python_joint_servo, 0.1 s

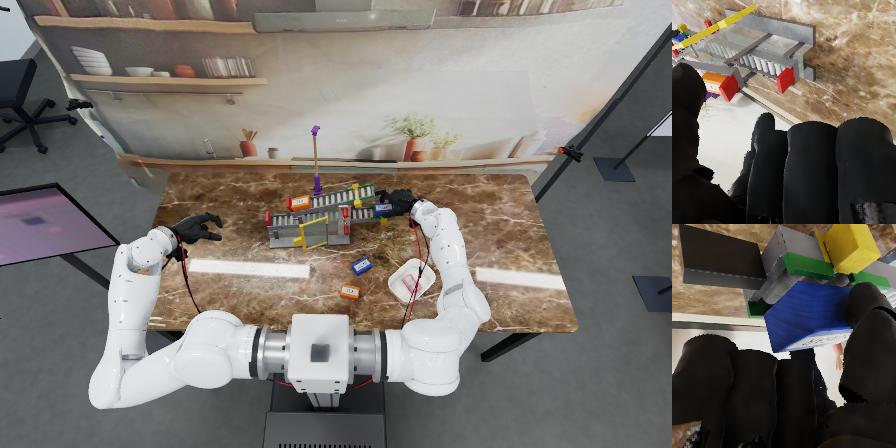R joints -52 -57 57 -56 -38 -33 12, 601 -199 139, -7 78 -62, -100 -9 0, 39, tips 1 -115 211, 11 -170 196, -24 -127 100, -12 -128 91, 9 -120 81. L joints 114 -35 -122 -106 -7 2 -46, 399 356 269, 2 -89 -46, 88 24 -41, 52, tips -39 112 206, -24 173 201, -28 125 101, -16 123 93, 2 118 87. Camera -164 -33 1264, 53 1 -85, 3 -100 0
right.servo_j([-0.912, -0.995, 0.994, -0.983, -0.658, -0.572, 0.218])
right.gripper.move(0.039)
right.move_thumb(0.001, -0.115, 0.211)
right.move_index(0.011, -0.170, 0.196)
right.move_middle(-0.024, -0.127, 0.100)
right.move_ring(-0.012, -0.128, 0.091)
right.move_little(0.009, -0.120, 0.081)
left.servo_j([1.989, -0.615, -2.121, -1.849, -0.114, 0.041, -0.803])
left.gripper.move(0.052)
left.move_thumb(-0.039, 0.112, 0.206)
left.move_index(-0.024, 0.173, 0.201)
left.move_middle(-0.028, 0.125, 0.101)
left.move_ring(-0.016, 0.123, 0.093)
left.move_little(0.002, 0.118, 0.087)

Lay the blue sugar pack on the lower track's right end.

right.servo_j([-0.914, -1.002, 0.989, -0.964, -0.668, -0.579, 0.202])
right.gripper.move(0.030)
right.move_thumb(0.000, -0.115, 0.211)
right.move_index(0.010, -0.171, 0.196)
left.gripper.move(0.051)
left.move_little(0.002, 0.118, 0.086)
